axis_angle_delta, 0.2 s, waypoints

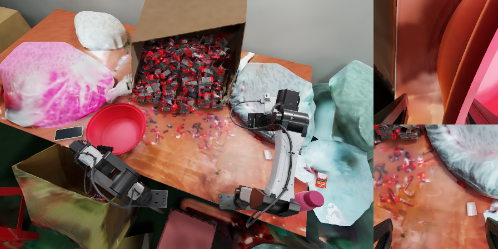R 272 -270 322, 49 0 -87, 2 -100 1, 98. L 193 433 65, 41 -4 -91, 91 -9 41, 56. Camera -121 21 981, 49 2 -87, 4 -100 0

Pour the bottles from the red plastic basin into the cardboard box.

right position: 0.0 0.0 0.0
left position: 0.7 0.0 0.5; rotation: -0.37 -0.85 0.37 2.8; gripper: 6.2
